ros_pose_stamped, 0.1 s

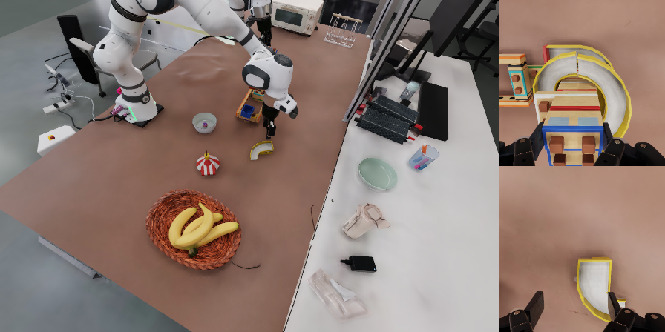R 649 -421 98, 0 0 -100, 56 -83 0, 75. L 442 38 219, 26 3 -97, -11 99 0, 64. Camera 851 -1151 851, -20 55 -81, 90 43 7
right_pose: {position: {x: 0.6486, y: -0.4208, z: 0.0983}, orientation: {x: 0.957, y: 0.290, z: 0.000, w: 0.001}}
right_gripper: {position: 0.0750}
left_pose: {position: {x: 0.4416, y: 0.0378, z: 0.2193}, orientation: {x: -0.054, y: 0.990, z: 0.008, w: 0.131}}
left_gripper: {position: 0.0641}

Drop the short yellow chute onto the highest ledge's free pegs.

right_pose: {position: {x: 0.6487, y: -0.4207, z: 0.0983}, orientation: {x: 0.957, y: 0.290, z: 0.000, w: 0.001}}
right_gripper: {position: 0.0746}
left_pose: {position: {x: 0.4395, y: 0.0398, z: 0.2072}, orientation: {x: -0.054, y: 0.990, z: 0.008, w: 0.130}}
left_gripper: {position: 0.0237}
